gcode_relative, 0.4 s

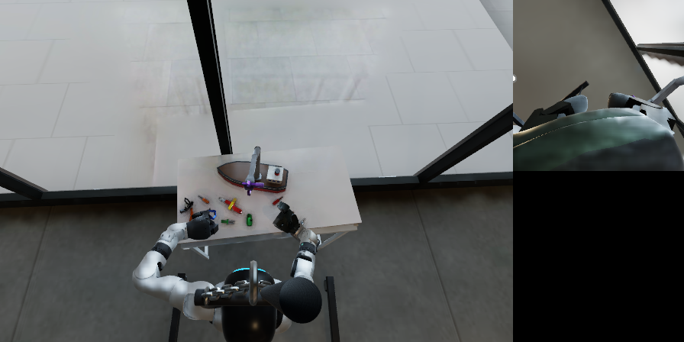R 280 -144 190, 6 -8 99, 81 59 0, 23, tips -29 70 131, -24 95 129, -57 44 58. L 282 175 85, 52 -6 -85, -22 -97 -6, 16, tips 22 67 120, 22 86 124, 50 34 46. Camera 26 -8 1100, 42 -2 -91, -2 -100 1

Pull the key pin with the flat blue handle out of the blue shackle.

T1 G91 G1 X0.0 Y0.0 Z0.0 A0.0 B0.0 C0.0 S28.6
T2 G91 G1 X0.3 Y-36.4 Z25.9 A-4.6 B-7.7 C-5.2 S0.0
